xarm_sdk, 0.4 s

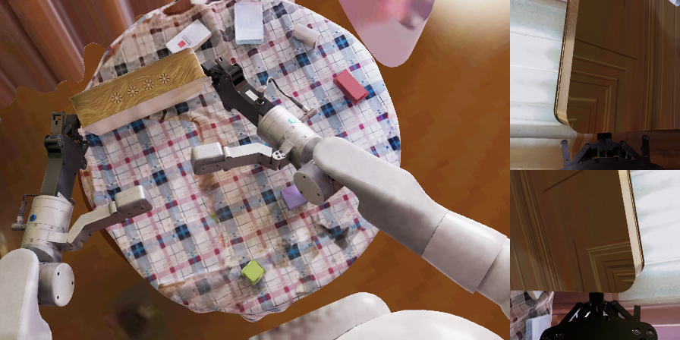R 578 -38 240, 92 36 -18, 25 -15 96, 0. L 577 184 241, 86 -48 -16, -26 -15 -95, 0. Camera 129 75 1264, 25 -11 -96, -39 -92 0
right.set_servo_cartesian([578.2, -38.4, 239.8, 100.8, -13.3, 108.9])
right.set_gripper_position(0)
left.set_servo_cartesian([576.6, 184.3, 241.0, -99.8, -14.7, -116.4])
left.set_gripper_position(0)

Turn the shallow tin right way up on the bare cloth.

right.set_servo_cartesian([518.0, -26.7, 206.2, 108.3, -16.5, 108.0])
left.set_servo_cartesian([519.9, 177.3, 206.9, -107.2, -18.7, -115.8])
